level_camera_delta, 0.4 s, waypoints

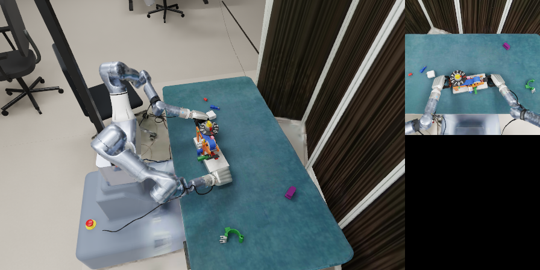R 70 1124 730, -30 54 79, 93 0 36, 0, tips -16 102 94, -37 109 127, -34 77 77, -48 82 64, -65 80 58. L 5 1086 993, 25 75 -62, 93 0 37, 14, tips -6 102 109, 12 113 144, 13 82 71, 32 78 72, 49 80 66. Camera 1142, -1 75 67, 100 1 0

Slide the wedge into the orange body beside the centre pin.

R494499508501498501499i500500500m500500500 L501499494499501499486t500500500i500500500
